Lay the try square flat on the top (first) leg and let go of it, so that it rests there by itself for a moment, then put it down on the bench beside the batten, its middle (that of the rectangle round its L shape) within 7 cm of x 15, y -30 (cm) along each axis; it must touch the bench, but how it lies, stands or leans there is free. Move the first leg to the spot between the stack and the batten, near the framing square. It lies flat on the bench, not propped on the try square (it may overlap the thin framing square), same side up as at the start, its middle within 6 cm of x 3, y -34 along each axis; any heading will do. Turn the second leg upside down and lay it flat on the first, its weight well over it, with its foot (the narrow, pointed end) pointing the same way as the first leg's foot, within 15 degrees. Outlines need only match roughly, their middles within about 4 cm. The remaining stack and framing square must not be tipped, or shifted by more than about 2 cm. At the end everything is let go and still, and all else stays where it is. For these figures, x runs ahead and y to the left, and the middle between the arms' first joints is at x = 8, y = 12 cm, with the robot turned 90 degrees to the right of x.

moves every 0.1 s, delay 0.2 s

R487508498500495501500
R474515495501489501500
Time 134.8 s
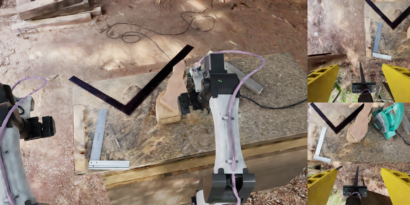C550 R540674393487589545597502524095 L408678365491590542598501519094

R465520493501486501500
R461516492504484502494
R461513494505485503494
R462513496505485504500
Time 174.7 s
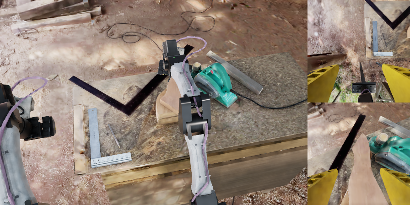C550 R529714475514576563598500479092 L408678365491590542598501519094

R499496504
R498495503
R498496502
R498497501
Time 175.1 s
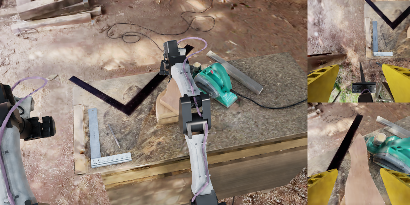C550 R531715476516576563597499476092 L408678365491590542598501519094

R498499500
R498499500
hold
R499508500
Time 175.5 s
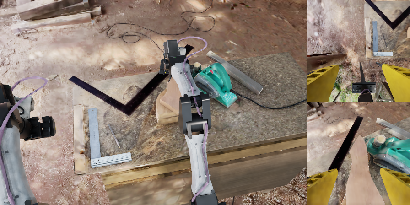C550 R531715477516575564597500476092 L408678365491590542598501519094

R500517499
R501523499
R501520497
R500513498
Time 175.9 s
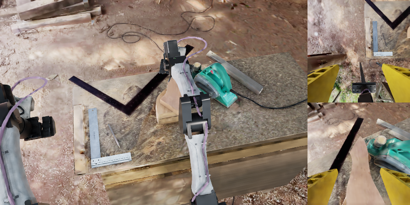C550 R530716477516574565597500476092 L408678365491590542598501519094

R500510499
R500512498
R501511498
R501510498
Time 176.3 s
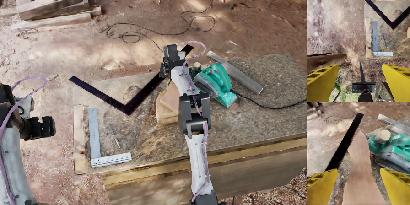C550 R530721477516575564597500476092 L408678365491590542598501519094

R501511497
R501512497
R501508497
R501504497
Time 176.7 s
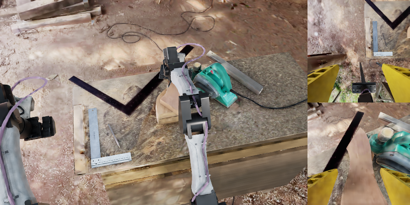C550 R530724477516575565597500476092 L408678365491590542598501519094

R501505496
R502506496
R502505495
R501505495
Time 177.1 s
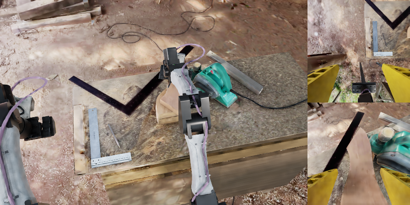C550 R530724478516574565597500476092 L408678365491590542598501519094

R501503496
R501499498
R501495499
R501495499
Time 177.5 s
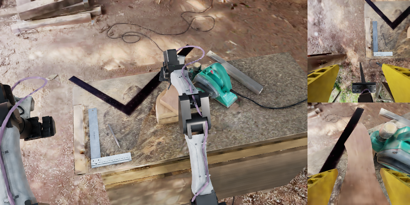C550 R531726477516575564597499476092 L408678365491590542598501519094

R500495499
R500494500
R499493500
R499493500
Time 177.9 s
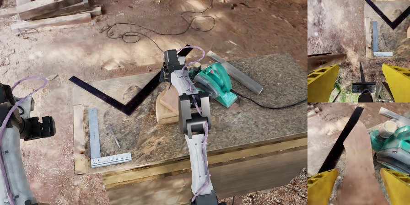C550 R531727476516576563597499476092 L408678365491590542598501519094

R499493500501500501460
R500494500501500501460
R499497500500500501460
R498500500500500501460
R498499500500500501460
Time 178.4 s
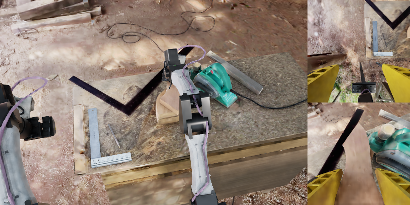C550 R531726477516575564597499477071 L408678365491590542598501519094

R498499500500500501460
R498484500
R498469500
R499469501
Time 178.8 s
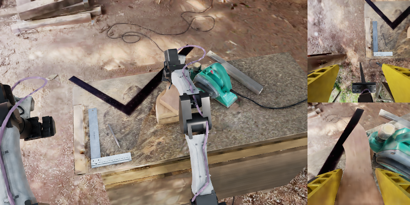C550 R531726476515575564597499477071 L408678365491590542598501519094

R499476504
R500490503
R500497501
R500495504
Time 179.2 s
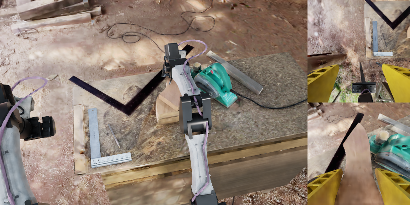C550 R531719476514576563597501477070 L408678365491590542598501519094

R500494505
R500493506503500499490
R500494506503501499490
R501495505
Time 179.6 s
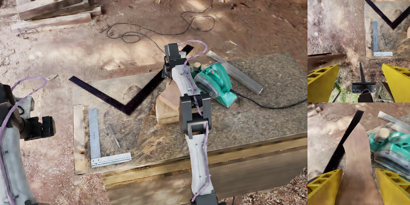C550 R531719475514577562597500477070 L408678365491590542598501519094

R501499503
R502503502
R502503502
R502504502
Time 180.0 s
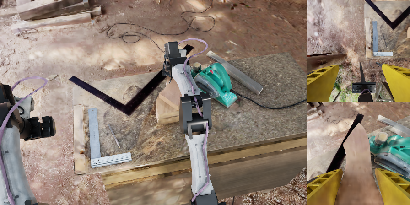C550 R531717476514576564597501477070 L408678365491590542598501519094

R501504502
R500504502
R500504501
R500503501
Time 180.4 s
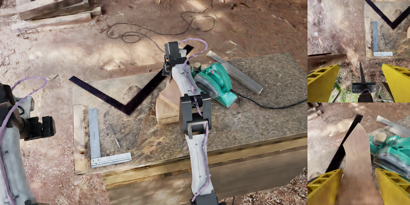C550 R531717476516575564597500476070 L408678365491590542598501519094

hold
hold
hold
hold
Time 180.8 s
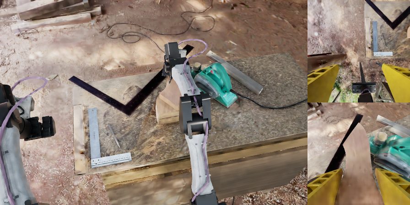C550 R531718477516575564597500476070 L408678365491590542598501519094

R487500491500496500490
R475501482500492500490
R467501474499489500490
R458489468500486500490
R454471471505485502490
R454469470505485503490
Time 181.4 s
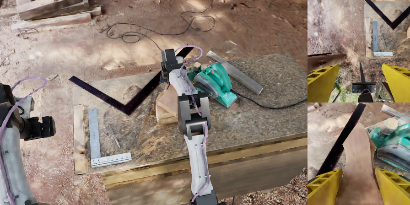C550 R525726471514578561598497482070 L408678365491590542598501519094

R457472471505485503490
R459476472504485502490
R461480471503485502490
R460481470503485502490
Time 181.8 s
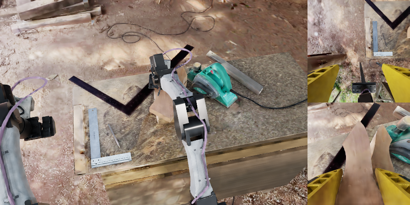C550 R513723464506577563600498493070 L408678365491590542598501519094

R459481468503485502490
R460480469503485502490
R460481469503485502490
R460483469503486503490
